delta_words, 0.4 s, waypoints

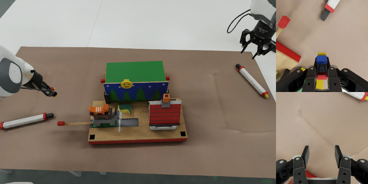R 509 563 609, 0 100 -1, 67 -1 -74, 51. L -396 676 470, 21 96 19, -74 2 67, 18. Camera 827, 0 82 57, 100 0 0

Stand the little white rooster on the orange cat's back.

R right 0 open 1 L right 57 up 88 near 25 cw 18 tipleft 2 close 18
